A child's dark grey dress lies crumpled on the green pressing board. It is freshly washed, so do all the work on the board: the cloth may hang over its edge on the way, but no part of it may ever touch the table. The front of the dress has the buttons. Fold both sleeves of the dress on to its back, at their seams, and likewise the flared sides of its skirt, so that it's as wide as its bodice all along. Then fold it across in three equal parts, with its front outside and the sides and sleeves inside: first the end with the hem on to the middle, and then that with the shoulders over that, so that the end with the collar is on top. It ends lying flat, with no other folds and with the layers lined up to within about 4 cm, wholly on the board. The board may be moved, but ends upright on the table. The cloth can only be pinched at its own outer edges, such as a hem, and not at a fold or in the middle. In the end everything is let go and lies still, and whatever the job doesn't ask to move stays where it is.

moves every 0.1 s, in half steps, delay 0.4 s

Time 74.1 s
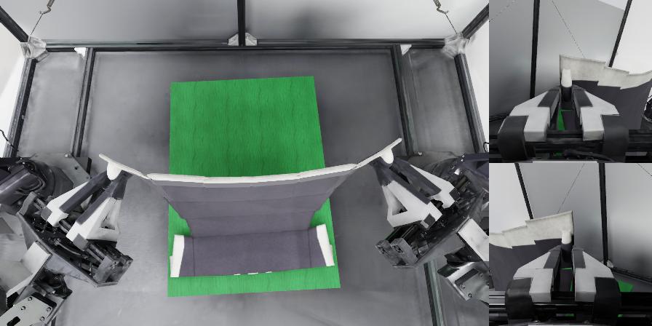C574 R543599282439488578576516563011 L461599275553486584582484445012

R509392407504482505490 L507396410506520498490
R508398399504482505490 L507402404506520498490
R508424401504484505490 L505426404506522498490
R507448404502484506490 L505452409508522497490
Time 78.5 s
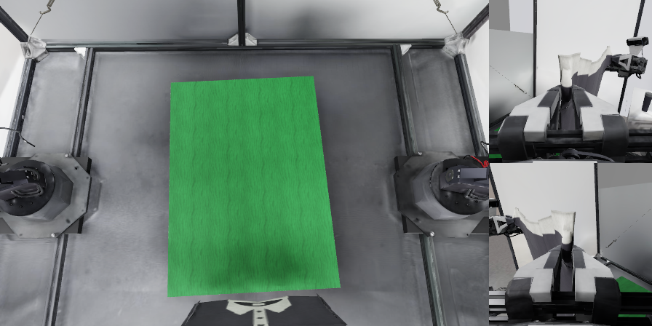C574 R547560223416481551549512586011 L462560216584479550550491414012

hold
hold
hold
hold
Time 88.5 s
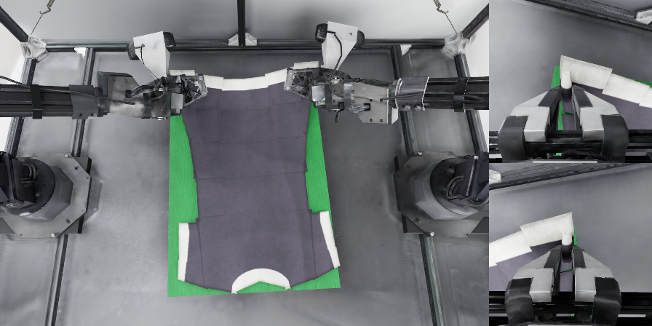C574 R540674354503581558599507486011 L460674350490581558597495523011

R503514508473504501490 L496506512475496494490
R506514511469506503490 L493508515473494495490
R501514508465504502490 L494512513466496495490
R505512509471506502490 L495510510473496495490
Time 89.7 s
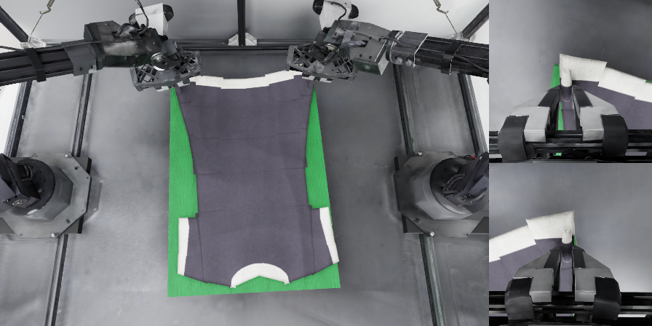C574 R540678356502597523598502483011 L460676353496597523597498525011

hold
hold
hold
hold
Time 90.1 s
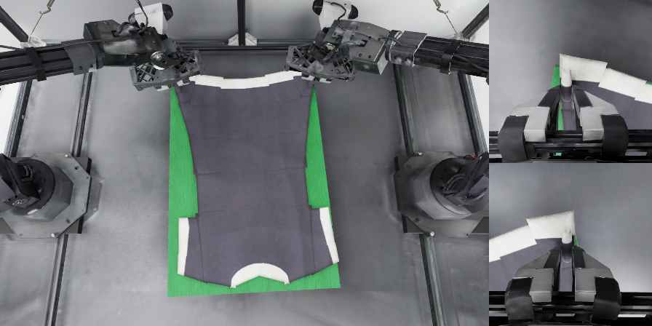C574 R540678356502598522598502482011 L460676353496597523597498526011

L501498502491500499490
L501492502482500498490
L508476504482502504490
L516460503484504510490
L527454499496508523490
L532456495504510533490
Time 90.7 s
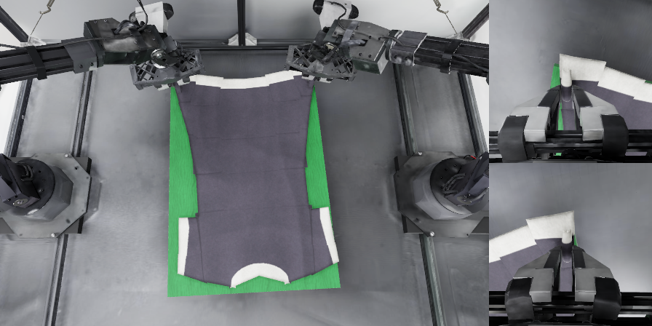C574 R540678356502598522598502482011 L460676354496598519597499525011

L541464491508514540490
L547470489509516541490
L551478494506518540490
L554484495504520539490
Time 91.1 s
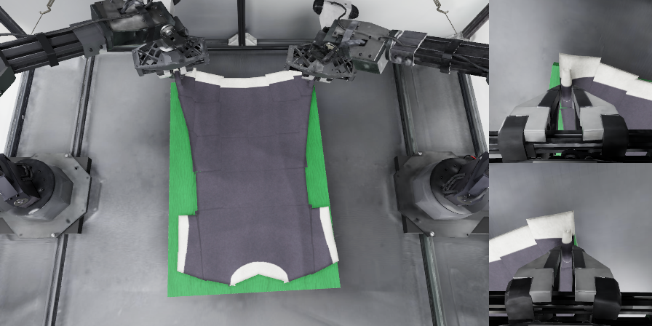C574 R540678356502598522598502482011 L462670355487598514597509523011

L537488497503514525490
L532496495499514520490
L533502496498514518490
L533506496498514518490
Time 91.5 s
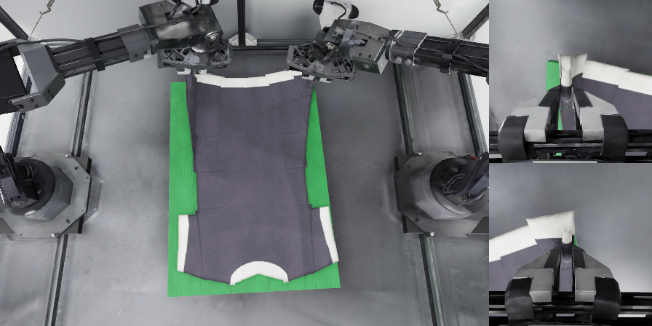C574 R540678356502598522598502482011 L470667355466592519594532514011

L528502494498512511490
L521502492498510511490
L517500494499506509490
L515502494499506509490
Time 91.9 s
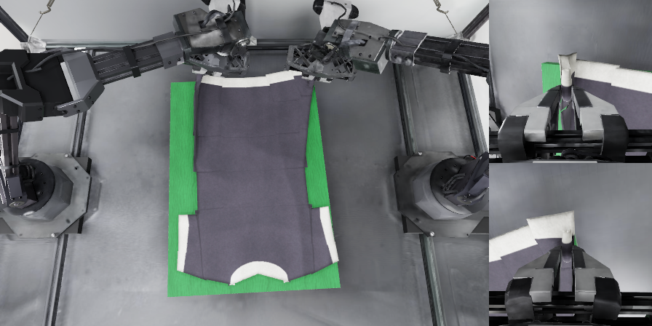C574 R540678356502598522598502482011 L475668355455587521589544506011

L517502494499506509490
L514502493497506510490
L514500493497506510490
L512496493500504506490
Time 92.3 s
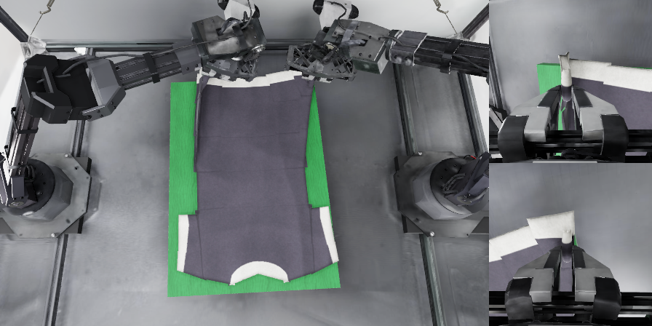C574 R540678356502598522598502482011 L478670355450584521586551500011

L508492493
L506488493
L504488494
L505488492
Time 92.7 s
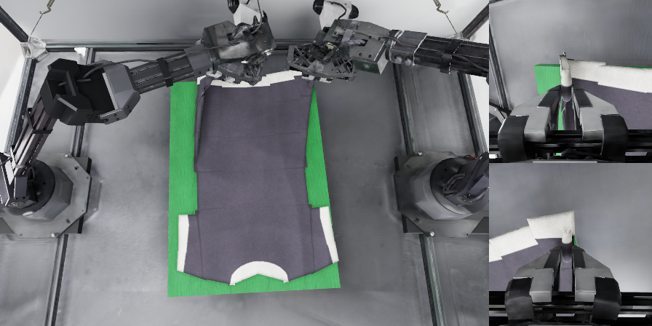C574 R540678356502598522598502482011 L480672355446582520583556496011

L504490492
L504490494
L503492497
L502490499
L502494499
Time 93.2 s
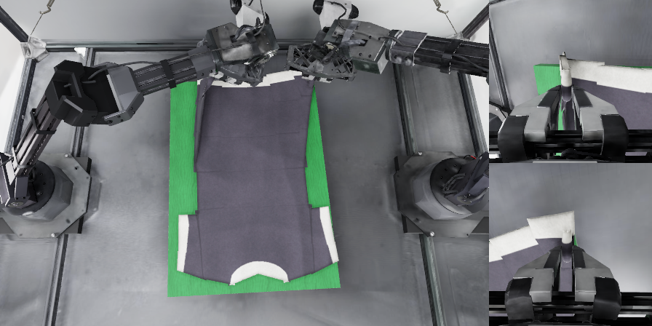C574 R540678356502598522598502482011 L480672355445581520582557496011

L500494500
L500494500
L501494497
L500494500
L500496500
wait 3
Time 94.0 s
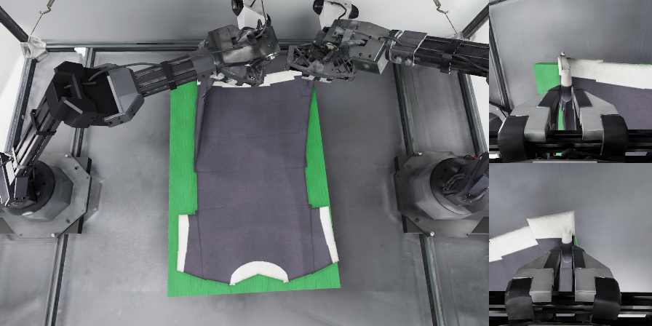C574 R540678356502598522598502482011 L481672354445581521582557496011

L500500500500500500531
L500500500500500500531
L500500500500500500525
L500500500500500500506
hold
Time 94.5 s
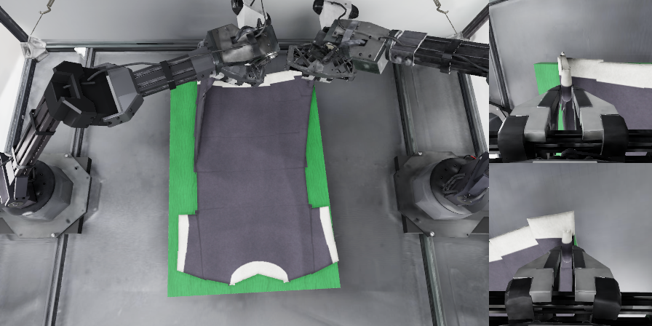C574 R540678356502598522598502482011 L481671354446581521582557496017

hold
hold
L504496499
L506490500
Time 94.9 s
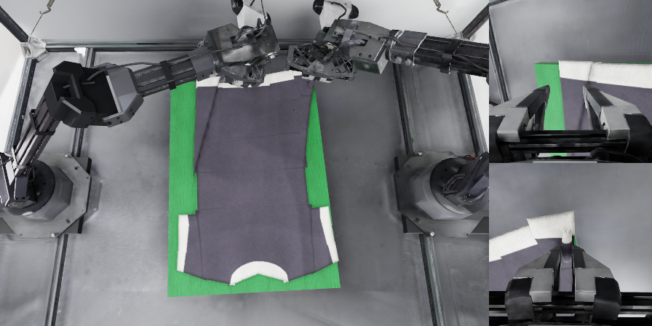C574 R540678356502598522598502482011 L481671354446581521582556496041

L511468500
L513454500
L504472494498500501500
L495494491497500499500
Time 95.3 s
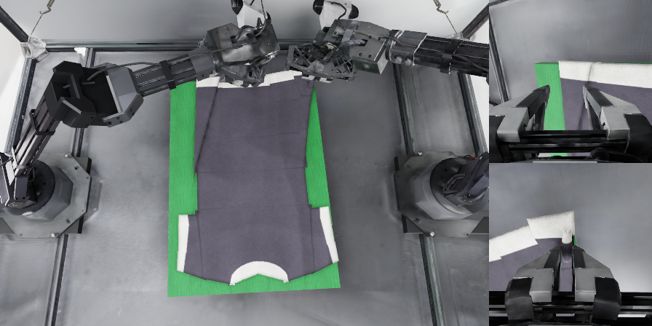C574 R540678356502598522598502482011 L481670354446582521583556496041

R500496500492500501490 L486502484495500493500
R499492503484500502490 L477496477493500488500
R491474503481498494490 L468488471492500484500
R484460502484496487490 L463490469491500482500
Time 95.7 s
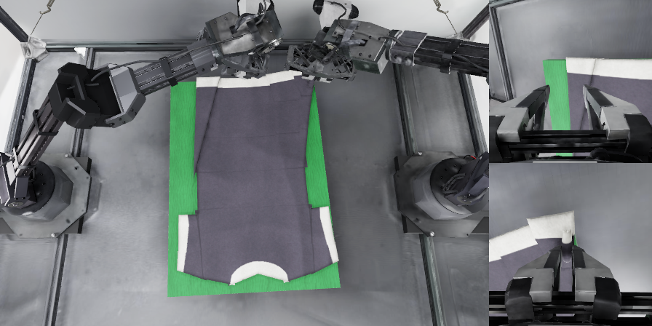C574 R540678356502598522598502482011 L483663354447582521584555496041

R473454495497492475490 L456490467490500478500
R465454492508488469490 L451490465489498476500
R452460486512484464490 L445488461488498473500
R448466487511484462490 L440488458485498471500
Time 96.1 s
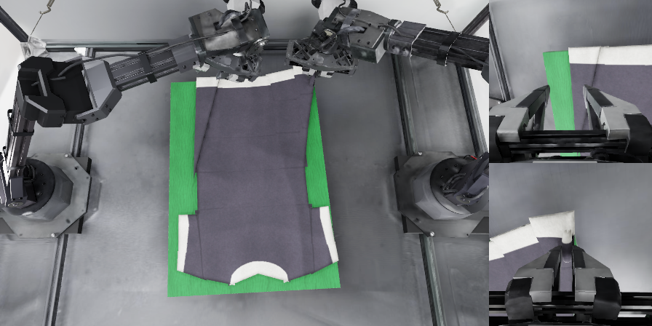C574 R540675357504599514598499482011 L479660349454587519588548494041

R452478490509484460490 L438488454485498469500
R454484491507484461490 L438488453485498469500
R466488493506488475490 L455498465487498481500
R468494493502488478490 L461502470487500483500
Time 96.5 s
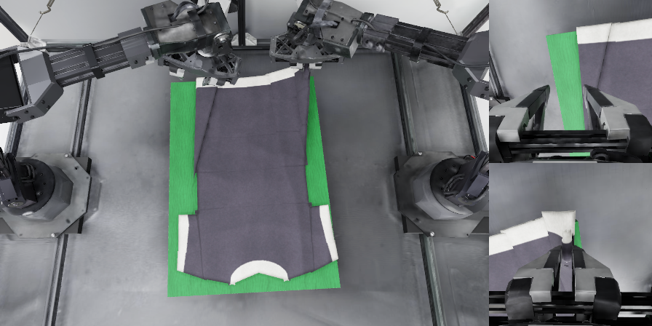C574 R535668357522596517597480489011 L472656342470594514594532491041

R470500494501490480490 L464506471488500485500
R470500494501490480490 L464504473490500484500
R471498491500488483490 L469506479491500486500
R473500491500488487490 L483514487492500495500
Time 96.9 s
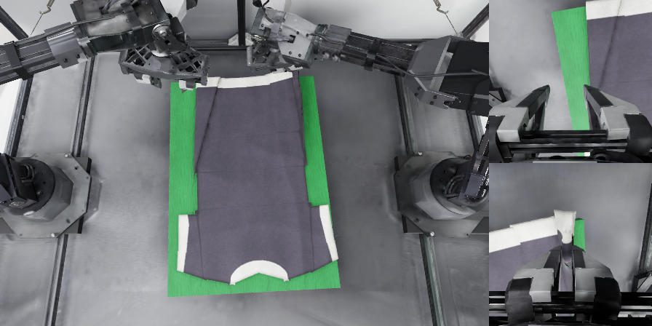C574 R528667356539589522592461495011 L463650334487599508599514491041

R476502492497490492490 L490520497494500500500
R478504493498492494490 L497524503495500504500
R482502492498492494490 L499522503495500504500
R482502492499492496490 L500522504496500506500
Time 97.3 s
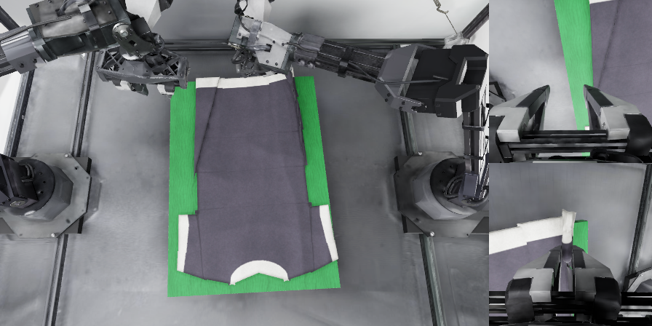C574 R524668357548584524587450501011 L457647329498600504599502490041

R482500492499492496490 L499522503496500506500
R482500492499492496490 L499520503496500506500
R486496490499494498490 L499514503
R490494491 L501508502
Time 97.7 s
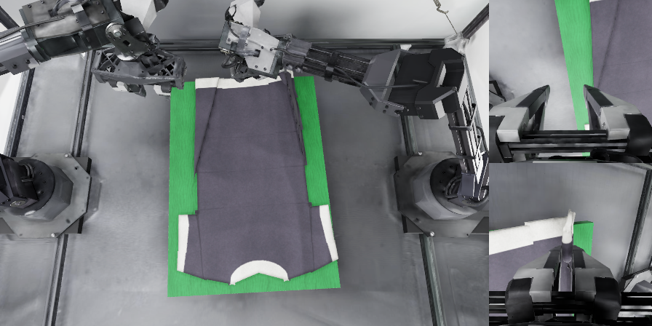C574 R522670357551583523584446506011 L457647329500600504600501490041

R491490493 L500504500
R493490492
R493488492
R495490493
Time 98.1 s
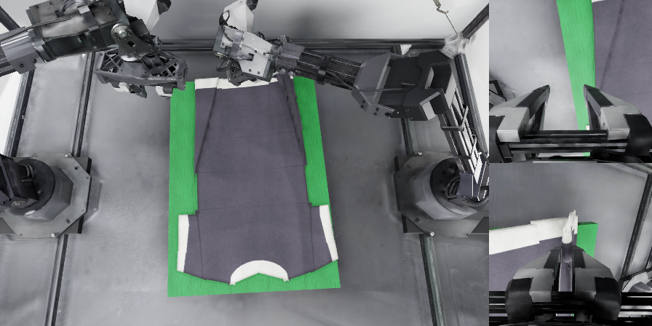C574 R520672357553582523582444510011 L456649329497600502599503490041

R496490495
R500492500
R500492500
R501492502
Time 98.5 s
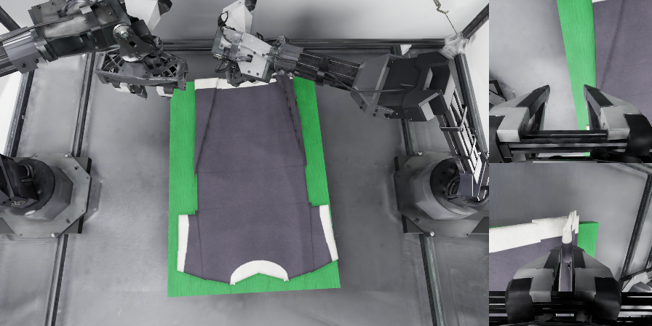C574 R520671356553582524582444510011 L456650329497600502599503490041

R501492502
R500494500
R501494502
hold
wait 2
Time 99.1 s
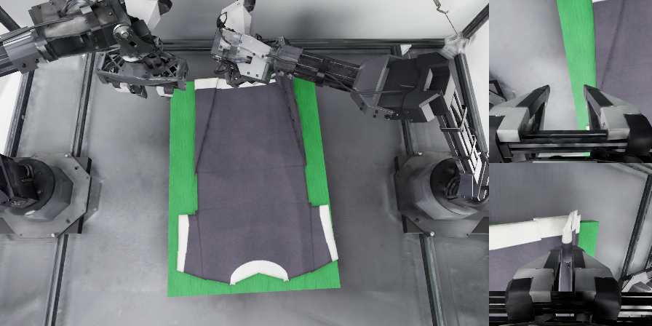C574 R519671355552582524582444510011 L456650329497600502599503490041

hold
hold
R500502500500500500532
R500502500500500500532
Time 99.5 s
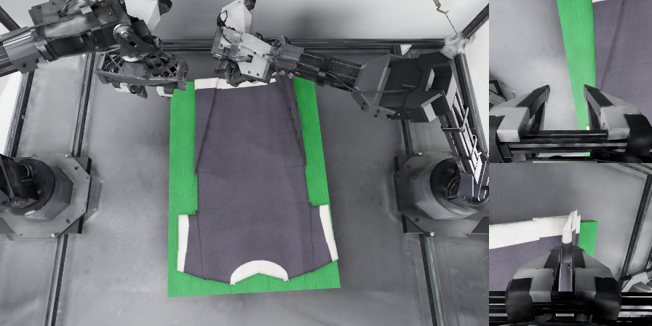C574 R519670356552582525583445510011 L456650329497600502599503490041

R500502500500500500525
R502502499499500498506
hold
hold
hold
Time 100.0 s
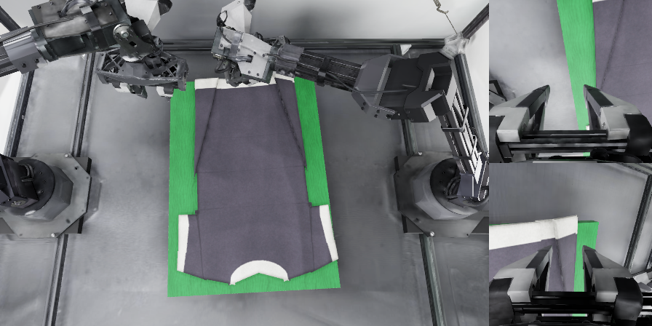C574 R519670356552582525583445510039 L456650329497600502599503490041

R496494500
R493490498
R487468499
R485454499
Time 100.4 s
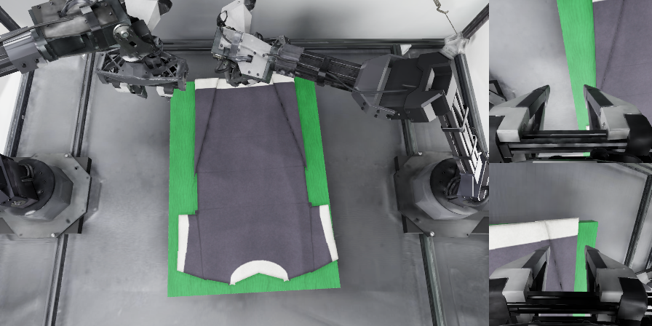C574 R519670356552582525583445510042 L456650329497600502599503490041

R500466494498500501500 L490496497
R517482487496500501500 L481494494
R542480480493500505500 L459486487497500499500
R559470476492500507500 L445484484
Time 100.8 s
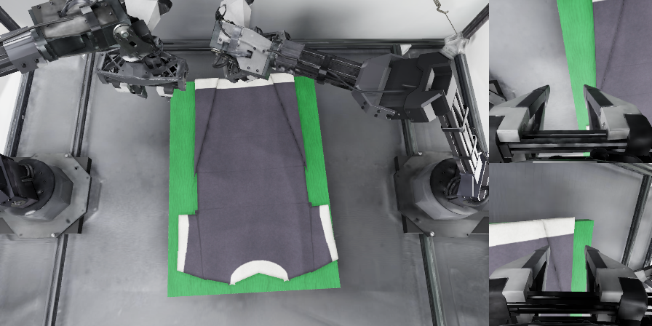C574 R519665356552582525583445510042 L456650329497600502599503490041

R549474482494502507500 L453486488496500500500
R554478484493504505500 L454490485
R563480479491504505500 L452490479494500502500
R566476476492504507500 L449490478
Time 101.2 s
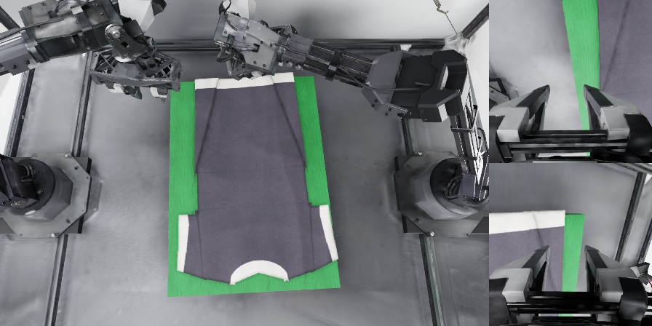C574 R522660353551583523583446512042 L453648328497600501599503490041

R569476473492502507500 L449492476494500502500
R570480470490502508500 L448492474494500500500
R572480465488502507500 L447492473494500500500
R549490478491502503500 L463496482
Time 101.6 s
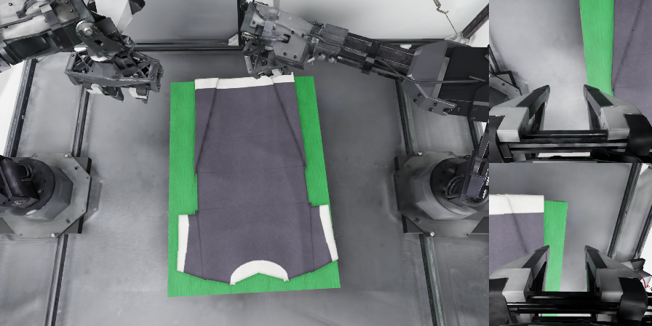C574 R532655349547586520586450514042 L445646325497600499599503490041

R548494474491502503500 L466500476494500502500
R553494465489502504500 L466500470494500502500
R564488455486502507500 L458498466492500503500
R545494471489502504500 L472500476494500502500
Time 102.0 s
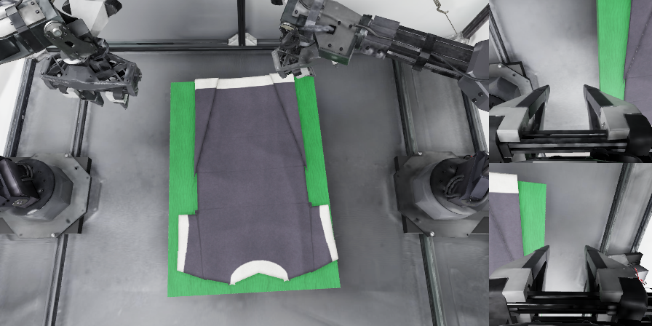C574 R543649344542589515588456515042 L437643322498600497599502490041

R540500464489502504500 L474502471494500502500
R544502452485500506500 L473504461492500503500
R551496441484500508500 L469504452491500503500
R536502459487502505500 L481504465492500503500
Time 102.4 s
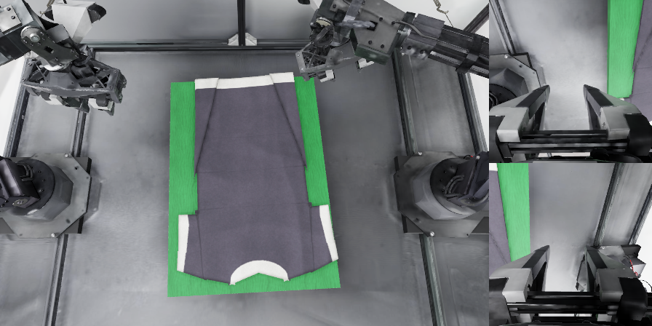C574 R552644338538592511591461516042 L431642317498600495599502490041

R520510450485502506500 L493506458492500503500
R510516435483502506500 L499508445491500503500
R506514419480502509500 L501510434491502503500
R492522414479500508500 L520514433491502503500
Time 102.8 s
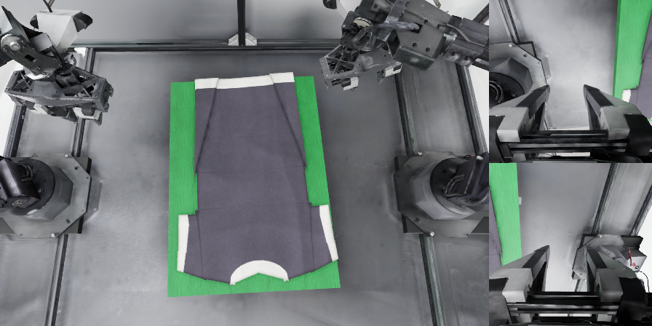C574 R560641331532595506593467518042 L427641312498600492600502490041

R479528414482500509500 L540520434491502503500
R471534415481500507500 L553524436491502503500
R468536418483498506500 L561528441491502503500
R465538423482498504500 L565528444491502503500
